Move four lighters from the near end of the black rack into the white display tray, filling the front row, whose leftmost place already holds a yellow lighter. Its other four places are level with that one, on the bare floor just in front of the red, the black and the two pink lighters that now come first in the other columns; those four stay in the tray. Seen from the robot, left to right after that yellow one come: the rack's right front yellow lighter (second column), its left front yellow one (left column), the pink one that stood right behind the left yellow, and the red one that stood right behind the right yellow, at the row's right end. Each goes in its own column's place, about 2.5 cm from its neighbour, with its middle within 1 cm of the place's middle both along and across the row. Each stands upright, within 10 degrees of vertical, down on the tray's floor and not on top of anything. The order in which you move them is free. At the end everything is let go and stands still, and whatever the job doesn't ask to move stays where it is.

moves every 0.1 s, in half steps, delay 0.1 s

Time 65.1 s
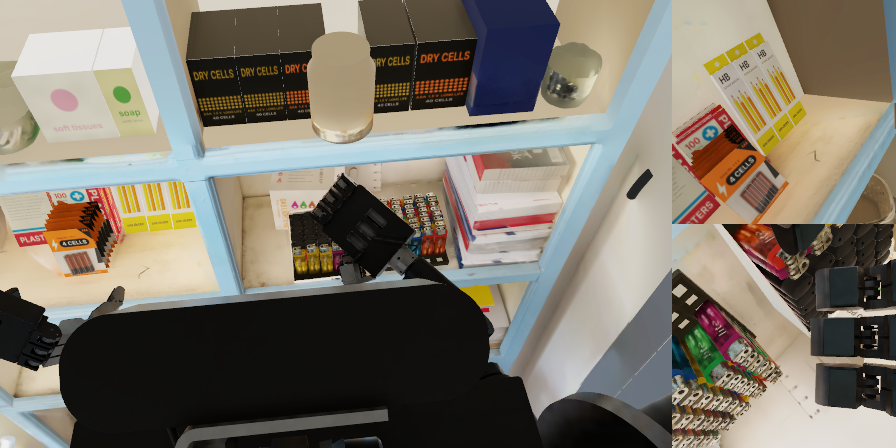C551 R503712413515585550516548414024e569693294 L375700376494535593600498507114e348685308

R494478448498498498531
R491482447496498499529
R492490459496498499508
R494496473e519506482
R497498484e517506492
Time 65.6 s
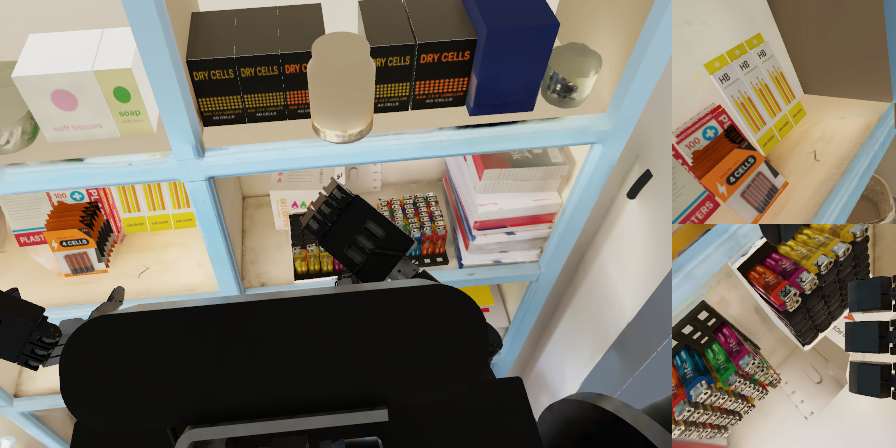C551 R501707401515587548518545413061e572694285 L375700376494535593600498507114e348685308

R501500496
hold
hold
hold
hold
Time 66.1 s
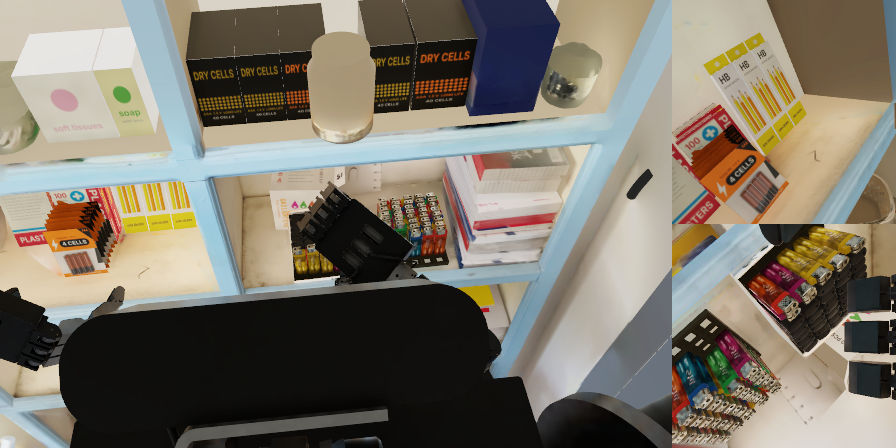C551 R500707399514587548518545413061e574694284 L375700376494535593600498507114e348685308

hold
hold
hold
hold
hold
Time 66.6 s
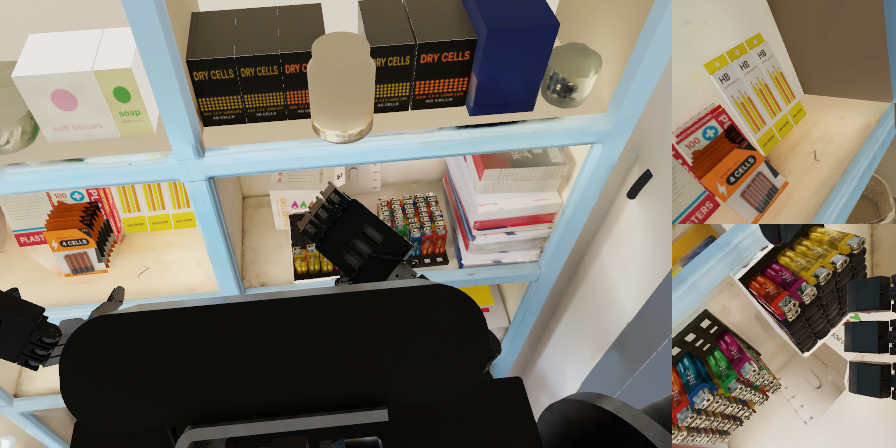C551 R500707399514587548518545413061e574694284 L375700376494535593600498507114e348685308

hold
hold
hold
hold
hold
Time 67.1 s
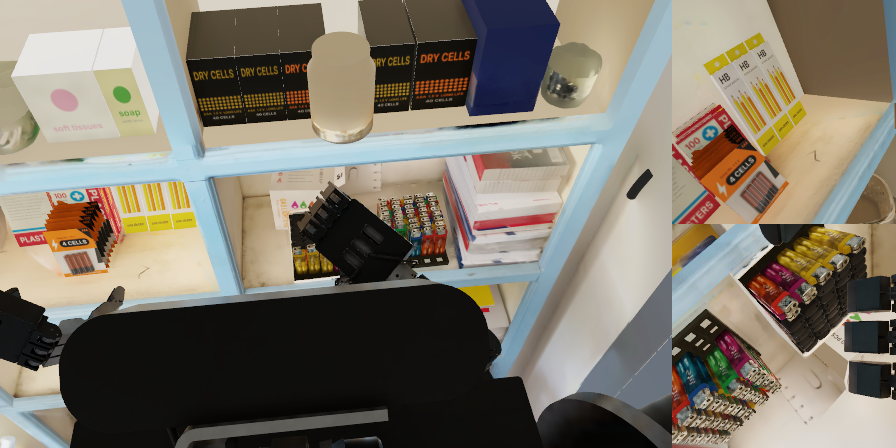C551 R500707399514587548518545413061e574694284 L375700376494535593600498507114e348685308

done
